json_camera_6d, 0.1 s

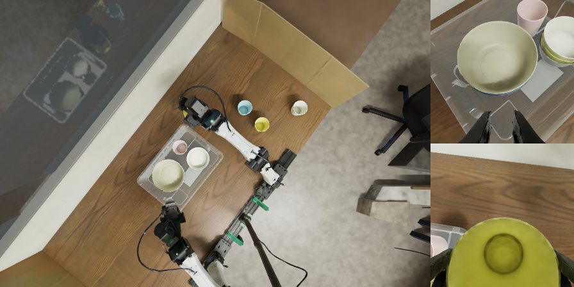R -117 -149 1215, -47 -20 86, 50 -87 7, 77. L -200 283 1197, -18 -66 73, 98 -20 6, 20. Camera 1443, 0 -7 -100
{"right": {"position": [-0.117, -0.149, 1.215], "rotation": [-0.731, -0.460, -0.504, 0.497, -0.865, 0.068], "gripper": 0.077}, "left": {"position": [-0.200, 0.283, 1.197], "rotation": [-0.109, -0.725, -0.680, 0.977, -0.204, 0.061], "gripper": 0.020}}

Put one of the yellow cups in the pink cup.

{"right": {"position": [-0.126, -0.102, 1.197], "rotation": [-0.756, -0.391, -0.525, 0.419, -0.905, 0.071], "gripper": 0.067}, "left": {"position": [-0.191, 0.324, 1.181], "rotation": [-0.021, -0.654, -0.756, 0.998, -0.054, 0.019], "gripper": 0.020}}
